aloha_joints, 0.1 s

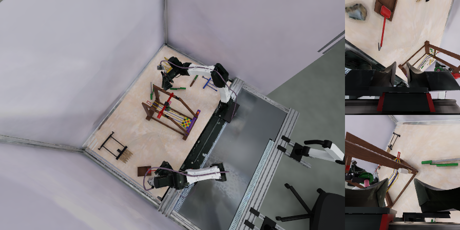R joints 4 116 88 -12 -56 11, 473 -123 173, 36 87 -34, 53 -49 -69, 79. L joints 41 45 52 -71 23 -33, 160 335 188, 56 -1 -83, 77 -37 52, 29. Camera 128 300 1298, 15 -24 -96, -84 -54 1
[0.720, 0.778, 0.903, -1.235, 0.405, -0.568, 0.32, 0.075, 2.019, 1.538, -0.203, -0.981, 0.199, 0.88]

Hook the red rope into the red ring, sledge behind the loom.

[0.945, 0.951, 0.971, -1.289, 0.611, -0.360, 0.32, 0.075, 2.019, 1.538, -0.203, -0.981, 0.199, 0.89]
